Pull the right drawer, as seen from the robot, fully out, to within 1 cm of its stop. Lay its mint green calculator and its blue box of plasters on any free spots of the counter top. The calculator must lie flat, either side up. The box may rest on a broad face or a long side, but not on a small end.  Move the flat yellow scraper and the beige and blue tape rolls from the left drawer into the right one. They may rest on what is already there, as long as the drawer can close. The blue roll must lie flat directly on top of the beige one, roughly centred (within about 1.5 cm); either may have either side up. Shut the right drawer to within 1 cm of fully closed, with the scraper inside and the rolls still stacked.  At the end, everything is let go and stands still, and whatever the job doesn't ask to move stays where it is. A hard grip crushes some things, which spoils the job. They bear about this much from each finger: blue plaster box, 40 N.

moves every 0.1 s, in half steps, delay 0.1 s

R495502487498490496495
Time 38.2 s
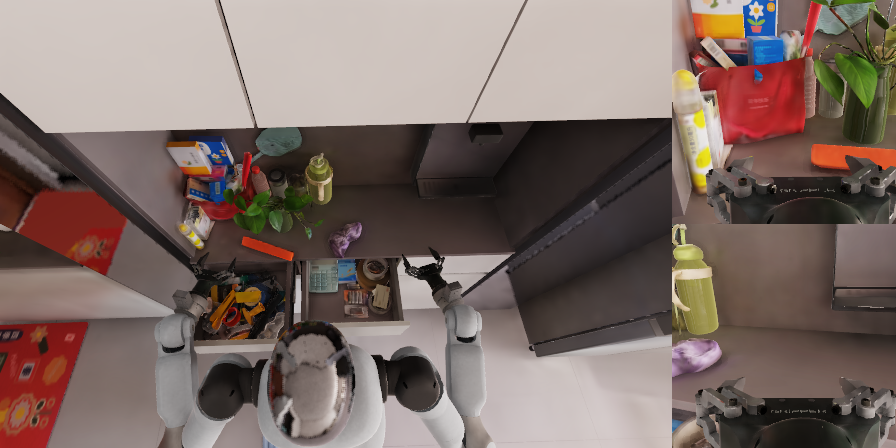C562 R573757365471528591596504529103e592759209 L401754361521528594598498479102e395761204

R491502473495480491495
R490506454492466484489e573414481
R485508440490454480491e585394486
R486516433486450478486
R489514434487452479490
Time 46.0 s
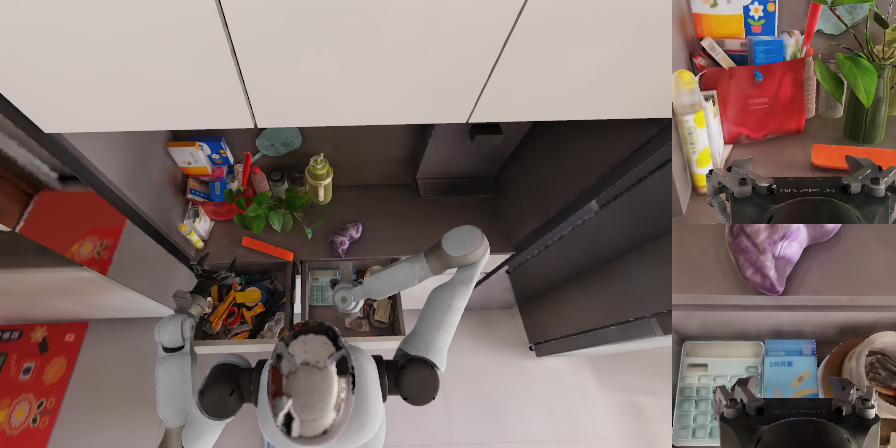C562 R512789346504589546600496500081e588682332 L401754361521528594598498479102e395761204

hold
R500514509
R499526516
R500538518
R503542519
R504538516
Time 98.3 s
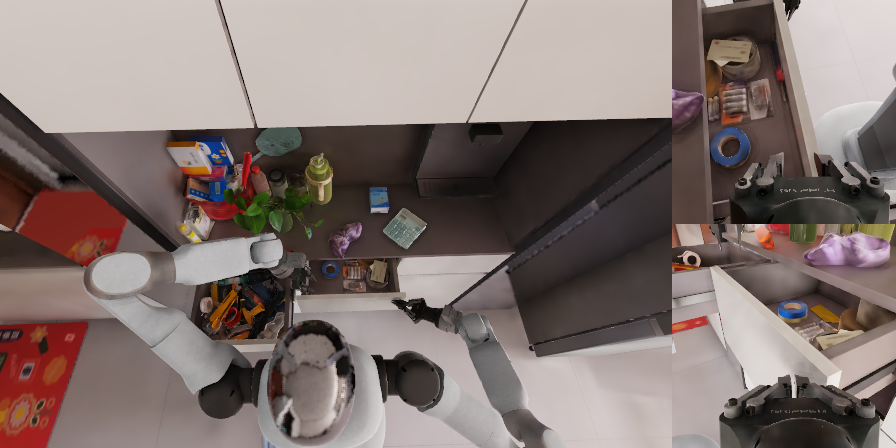C562 R553790327424547544550501586005e619720212 L483769332542591493485500401035e386648301

R500496588503514501500
R500496589502514499500
R500496589502514499500
R500496580502510499500e524506564
R500496572502508499500e520502562
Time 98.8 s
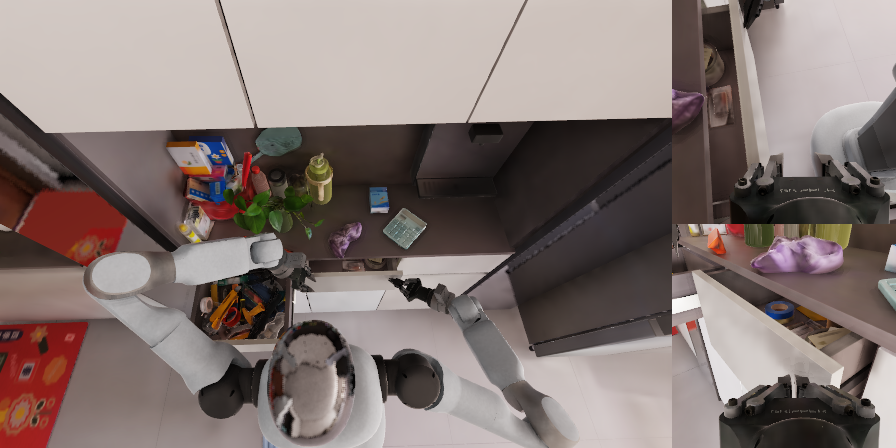C562 R552790348429547553560501580005e627721228 L483769332542591493485500401035e386648301

R500496558
R500498549
R501498538
R503498532
R502498526
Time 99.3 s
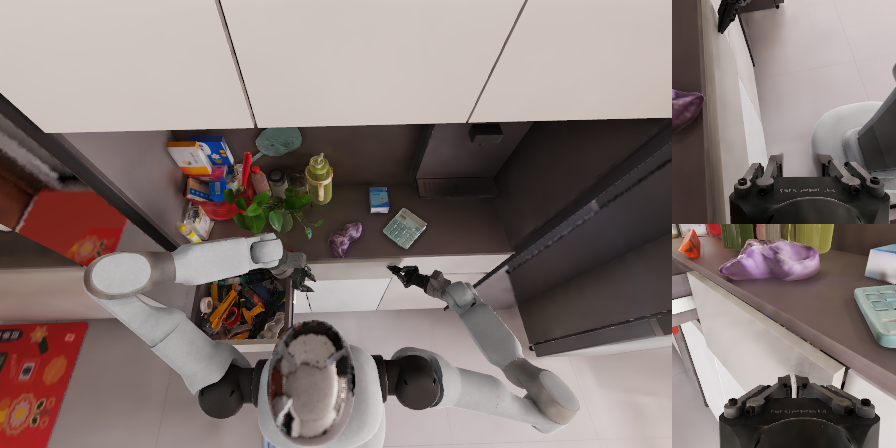C562 R552789360430547554562501579005e631719241 L483769332542591493485500401035e386648301

R503498523
R505498518
R503498514
R503498510
R505496509
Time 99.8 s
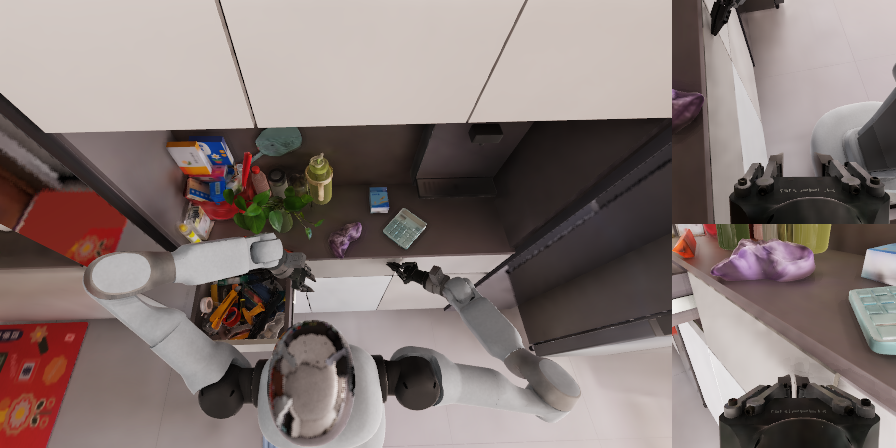C562 R551790363430547554561501579005e632716246 L483769332542591493485500401035e386648301

R507494510
R507494510
R507494510
R507494510
R507494510
R507494510
R513490495503502501507
R520486481503502501507
R525484456500502500521
R525482438498502501518
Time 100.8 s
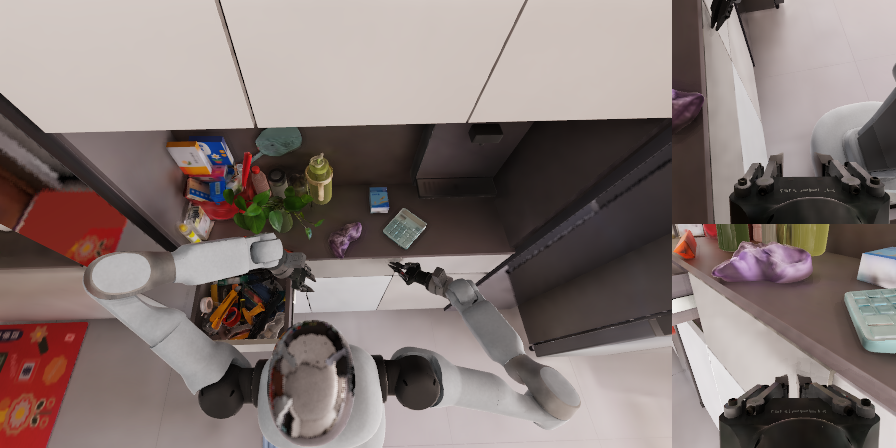C562 R554788361431547555562499579012e631719241 L483769332542591493485500401035e386648301

R527480439499502503526
R526482444501502502517
R519486461500502500515
R511492472498500501507
R504494487
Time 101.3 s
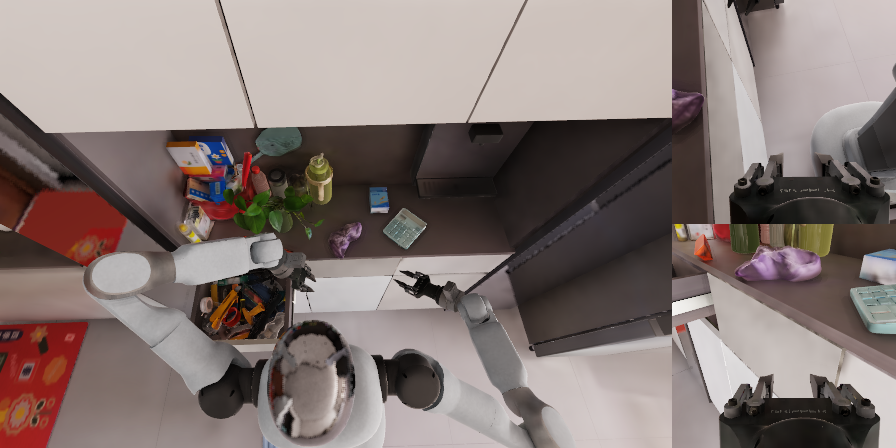C562 R560785349431547555562500578042e624724222 L483769332542591493485500401035e386648301

R502498495
hold
hold
hold
hold
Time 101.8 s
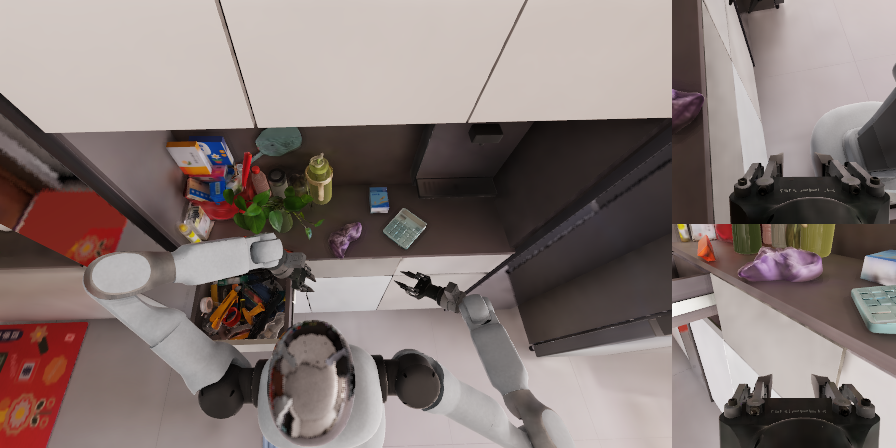C562 R560784348431547555562500578044e623724221 L483769332542591493485500401035e386648301

hold
hold
hold
hold
hold
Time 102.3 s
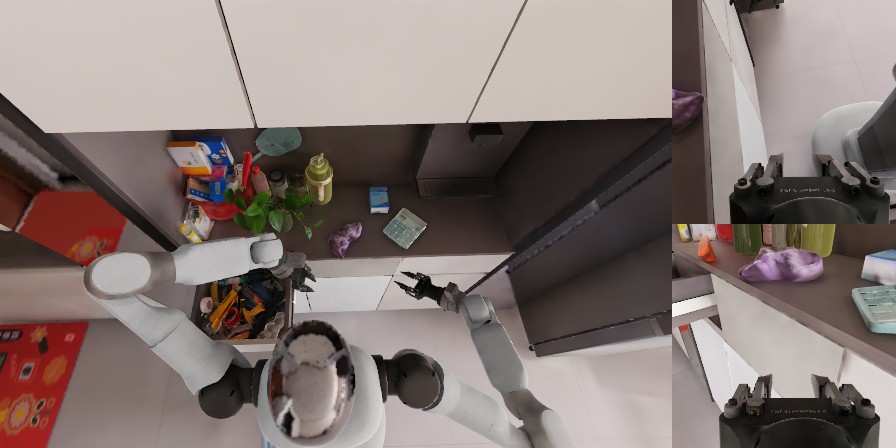C562 R560784347431547555562501578044e623724221 L483769332542591493485500401035e386648301

hold
hold
hold
hold
hold
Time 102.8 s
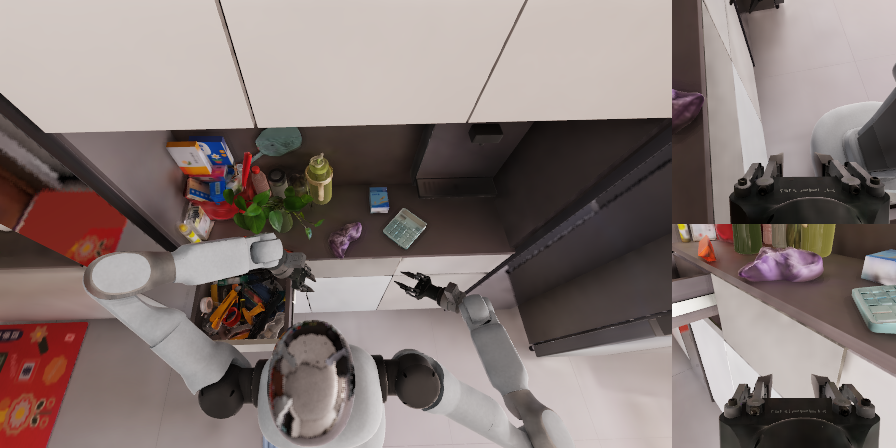C562 R560784347431547555562501578044e623724221 L483769332542591493485500401035e386648301

done
